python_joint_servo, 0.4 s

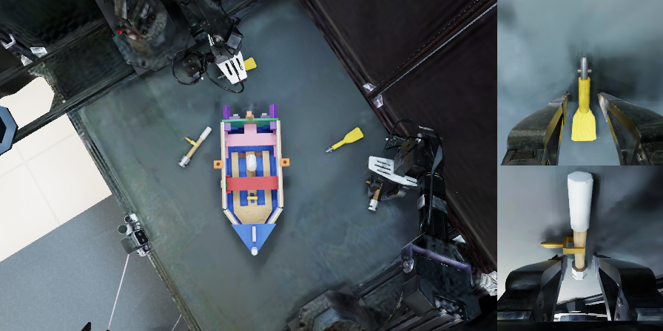R joints -52 39 -8 0 90 0, 294 -235 15, -40 -34 -85, 63 -77 1, 29. L joints 35 -2 53 0 38 129, 139 269 13, 0 -1 -100, 10 99 -1, 30. Camera -4 -55 863, 5 8 -100, 85 -52 0
right.servo_j([-0.907, 0.679, -0.142, -0.006, 1.568, -0.006])
right.gripper.move(0.029)
left.servo_j([0.607, -0.031, 0.931, 0.001, 0.661, 2.259])
left.gripper.move(0.030)

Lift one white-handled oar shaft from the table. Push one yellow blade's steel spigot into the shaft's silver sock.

right.gripper.move(0.000)
left.gripper.move(0.000)
